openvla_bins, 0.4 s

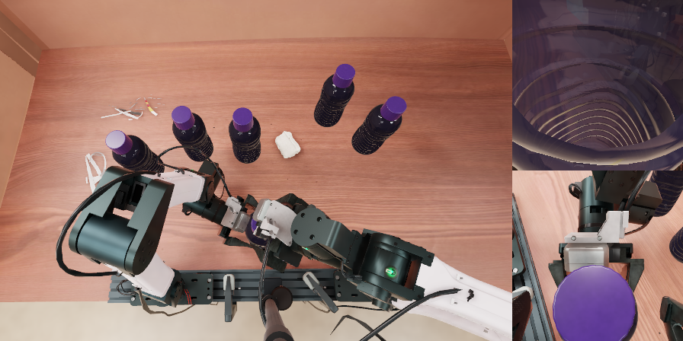R 19 111 575, -67 -9 74, 42 -87 27, 91. L 8 147 696, 89 44 10, -40 87 -29, 82. Camera 787, -2 -31 -95

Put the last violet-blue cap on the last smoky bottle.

163 136 99 128 129 128 255 124 127 129 130 122 126 254
